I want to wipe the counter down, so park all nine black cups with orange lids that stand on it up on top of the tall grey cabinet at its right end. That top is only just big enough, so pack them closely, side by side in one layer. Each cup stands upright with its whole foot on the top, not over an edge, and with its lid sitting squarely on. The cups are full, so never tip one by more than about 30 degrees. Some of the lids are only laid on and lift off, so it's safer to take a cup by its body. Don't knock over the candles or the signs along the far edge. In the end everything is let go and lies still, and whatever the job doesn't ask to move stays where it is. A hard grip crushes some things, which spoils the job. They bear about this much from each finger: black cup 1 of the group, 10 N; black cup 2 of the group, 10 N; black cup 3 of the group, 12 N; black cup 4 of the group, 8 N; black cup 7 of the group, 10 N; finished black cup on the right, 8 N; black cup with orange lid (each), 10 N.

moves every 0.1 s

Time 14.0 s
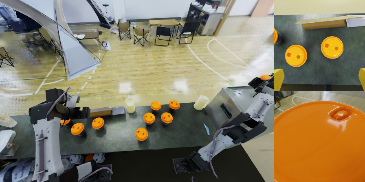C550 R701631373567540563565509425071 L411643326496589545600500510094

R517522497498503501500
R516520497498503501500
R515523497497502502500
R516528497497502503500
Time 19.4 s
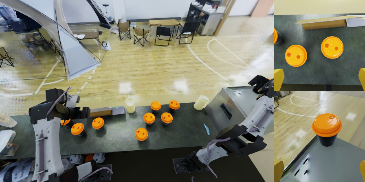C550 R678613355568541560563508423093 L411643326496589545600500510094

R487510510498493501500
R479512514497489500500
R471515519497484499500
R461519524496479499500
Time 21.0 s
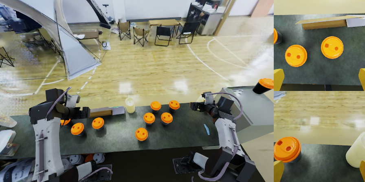C550 R601663360481553583598503520093 L411643326496589545600500510094

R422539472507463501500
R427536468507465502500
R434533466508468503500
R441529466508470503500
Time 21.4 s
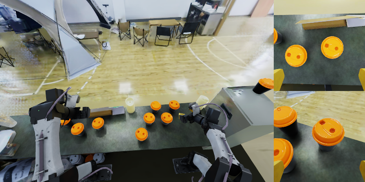C550 R580677348455549575587503550093 L411643326496589545600500510094

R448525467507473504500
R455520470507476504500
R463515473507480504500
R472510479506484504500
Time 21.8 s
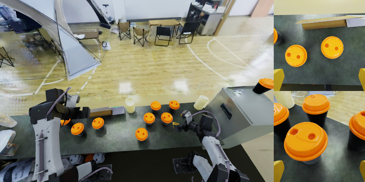C550 R567685338439544566574503567093 L411643326496589545600500510094

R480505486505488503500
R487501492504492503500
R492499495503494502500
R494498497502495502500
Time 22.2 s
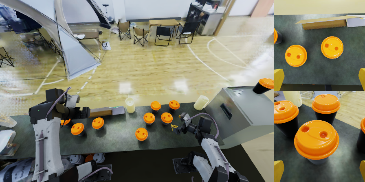C550 R565686335436542564571501570093 L411643326496589545600500510094

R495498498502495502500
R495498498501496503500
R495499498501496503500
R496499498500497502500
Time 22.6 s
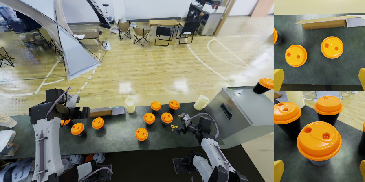C550 R564686335434541563569502572093 L411643326496589545600500510094

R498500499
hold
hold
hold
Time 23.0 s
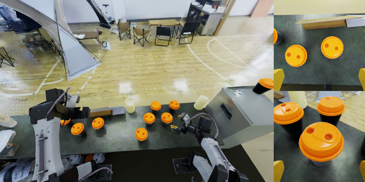C550 R563686335432540562568502573093 L411643326496589545600500510094

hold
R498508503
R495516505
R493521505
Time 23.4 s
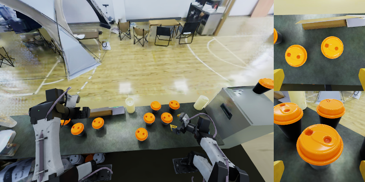C550 R562687336431538562566498575093 L411643326496589545600500510094

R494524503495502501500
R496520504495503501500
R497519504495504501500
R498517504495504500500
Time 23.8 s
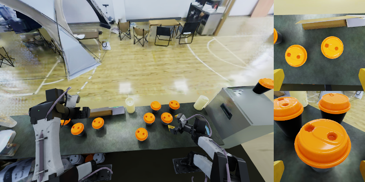C550 R560692338430538561565499576093 L411643326496589545600500510094

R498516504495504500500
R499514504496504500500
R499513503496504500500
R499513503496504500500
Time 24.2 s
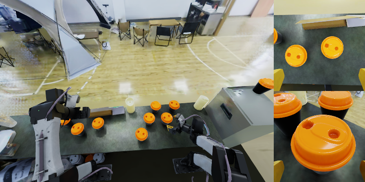C550 R558695339430538561566500575093 L411643326496589545600500510094

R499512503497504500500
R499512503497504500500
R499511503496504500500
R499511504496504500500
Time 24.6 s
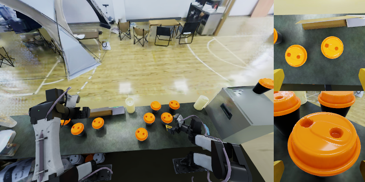C550 R557697340430538561566500575093 L411643326496589545600500510094

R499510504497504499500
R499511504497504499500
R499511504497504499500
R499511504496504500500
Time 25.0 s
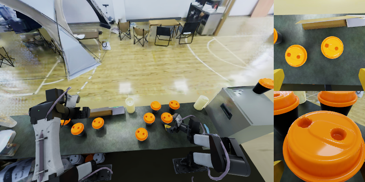C550 R556699341430538561566500575093 L411643326496589545600500510094

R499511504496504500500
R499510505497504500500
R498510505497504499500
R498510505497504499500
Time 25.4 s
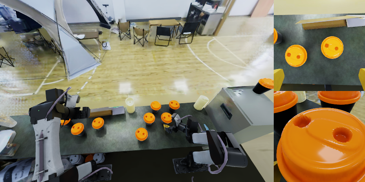C550 R554701343430538560566501575093 L411643326496589545600500510094

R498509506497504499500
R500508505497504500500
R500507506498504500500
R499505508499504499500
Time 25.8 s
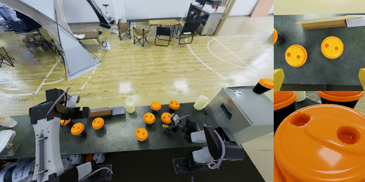C550 R552703343430539560566501575093 L411643326496589545600500510094

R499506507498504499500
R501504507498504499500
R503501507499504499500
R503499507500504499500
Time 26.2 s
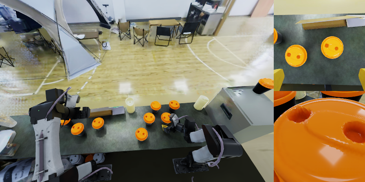C550 R552704343430540560566502575093 L411643326496589545600500510094

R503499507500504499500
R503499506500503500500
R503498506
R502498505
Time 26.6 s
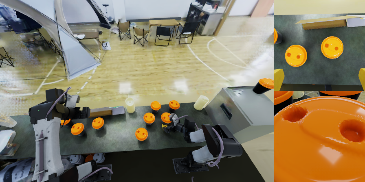C550 R552705344432541561567503574093 L411643326496589545600500510094

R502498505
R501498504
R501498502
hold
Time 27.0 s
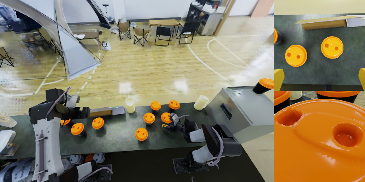C550 R552704345432540561568502573093 L411643326496589545600500510094

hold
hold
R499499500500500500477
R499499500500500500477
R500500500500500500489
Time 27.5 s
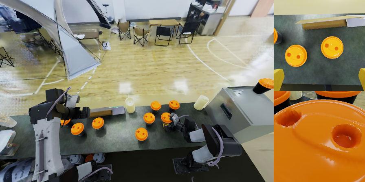C550 R552704345432540561568502573071 L411643326496589545600500510094

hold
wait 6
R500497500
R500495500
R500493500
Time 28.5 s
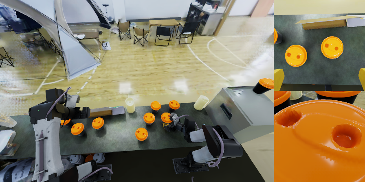C550 R552704345432541561568503573071 L411643326496589545600500510094

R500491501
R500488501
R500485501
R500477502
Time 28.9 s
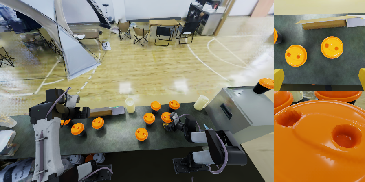C550 R552701344432542560568504573071 L411643326496589545600500510094

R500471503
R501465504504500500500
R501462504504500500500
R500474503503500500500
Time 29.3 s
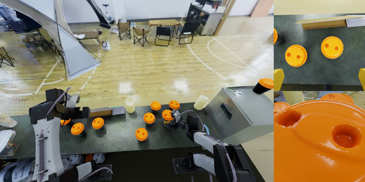C550 R552691345432541561568503573071 L411643326496589545600500510094

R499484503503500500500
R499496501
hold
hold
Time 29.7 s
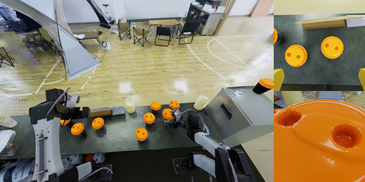C550 R552689345432541562568502573071 L411643326496589545600500510094

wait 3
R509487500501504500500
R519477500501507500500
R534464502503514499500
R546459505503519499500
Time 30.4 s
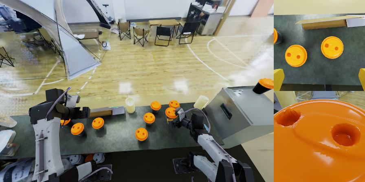C550 R559682344439542567575504566071 L411643326496589545600500510094

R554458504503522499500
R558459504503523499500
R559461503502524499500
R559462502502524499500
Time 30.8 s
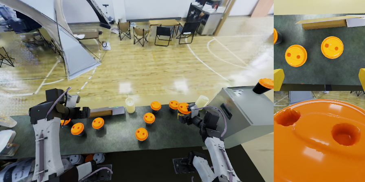C550 R578668346459541582590502544071 L411643326496589545600500510094

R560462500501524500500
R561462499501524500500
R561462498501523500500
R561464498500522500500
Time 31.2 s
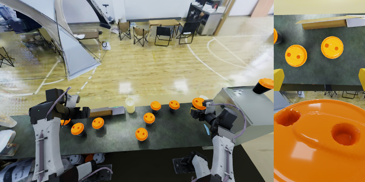C550 R598654346483539590598501518071 L411643326496589545600500510094

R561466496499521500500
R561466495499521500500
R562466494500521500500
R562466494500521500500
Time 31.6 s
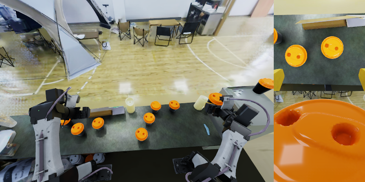C550 R617641345505539592600501494071 L411643326496589545600500510094

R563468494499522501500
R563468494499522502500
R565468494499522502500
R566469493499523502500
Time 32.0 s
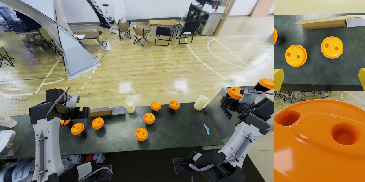C550 R637628345525539589596501472071 L411643326496589545600500510094

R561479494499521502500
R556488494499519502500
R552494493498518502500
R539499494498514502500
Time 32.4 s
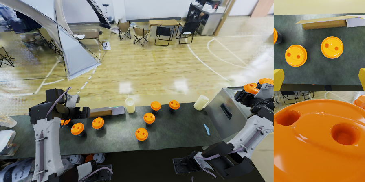C550 R653621344541539582590501455071 L411643326496589545600500510094

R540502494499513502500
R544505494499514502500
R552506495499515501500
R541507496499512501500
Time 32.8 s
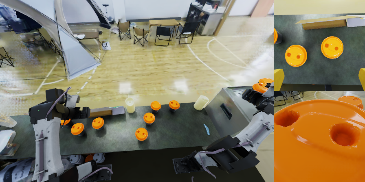C550 R664621344550540577584502445071 L411643326496589545600500510094

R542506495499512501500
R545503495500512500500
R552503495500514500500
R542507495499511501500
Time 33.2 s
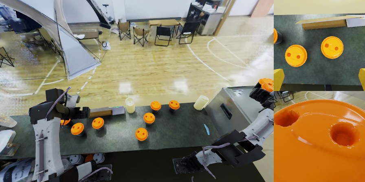C550 R676621345557541571577502437071 L411643326496589545600500510094

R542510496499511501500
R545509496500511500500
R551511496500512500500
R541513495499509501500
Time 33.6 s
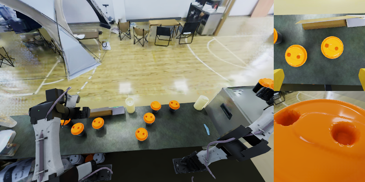C550 R688622345563541566571502430071 L411643326496589545600500510094

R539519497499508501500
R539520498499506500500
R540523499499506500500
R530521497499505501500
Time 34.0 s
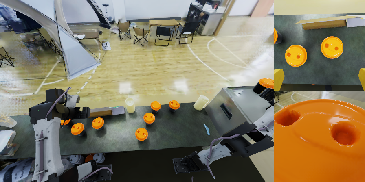C550 R698627346566541562568502427071 L411643326496589545600500510094

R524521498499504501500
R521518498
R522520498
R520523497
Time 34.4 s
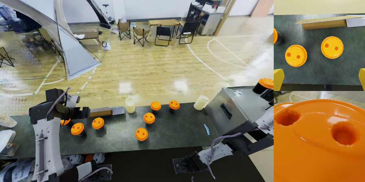C550 R702630347568540562567501426071 L411643326496589545600500510094

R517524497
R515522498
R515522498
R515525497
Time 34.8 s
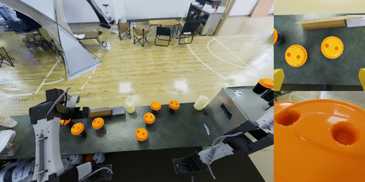C550 R704631348568539562567501426071 L411643326496589545600500510094

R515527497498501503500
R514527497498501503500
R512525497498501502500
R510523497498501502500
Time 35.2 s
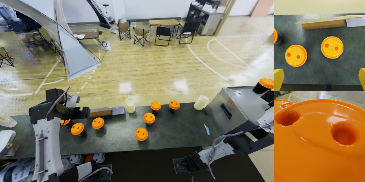C550 R706632348569538562566501425071 L411643326496589545600500510094

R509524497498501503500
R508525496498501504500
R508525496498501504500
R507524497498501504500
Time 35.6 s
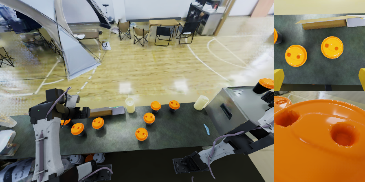C550 R707635347569539561566501425071 L411643326496589545600500510094

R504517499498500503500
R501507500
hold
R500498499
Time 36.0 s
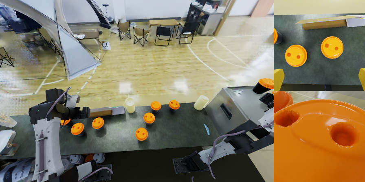C550 R708639347568542560565502424071 L411643326496589545600500510094

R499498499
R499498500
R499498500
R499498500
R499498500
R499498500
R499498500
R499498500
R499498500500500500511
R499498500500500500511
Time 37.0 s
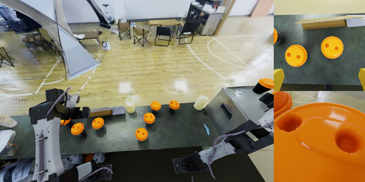C550 R708639347568542560565501424079 L411643326496589545600500510094

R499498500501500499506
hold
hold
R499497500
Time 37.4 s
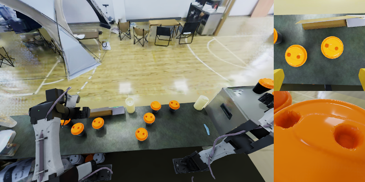C550 R708639347568542560565501424082 L411643326496589545600500510094

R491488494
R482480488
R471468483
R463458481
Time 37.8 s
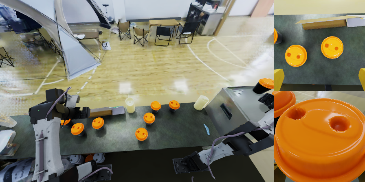C550 R703635343568543559565502424082 L411643326496589545600500510094

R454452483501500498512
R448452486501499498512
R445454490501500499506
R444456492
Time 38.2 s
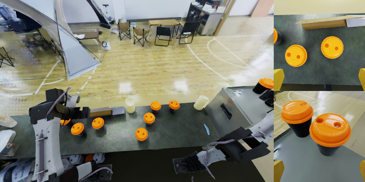C550 R686620336568543560566502425093 L411643326496589545600500510094

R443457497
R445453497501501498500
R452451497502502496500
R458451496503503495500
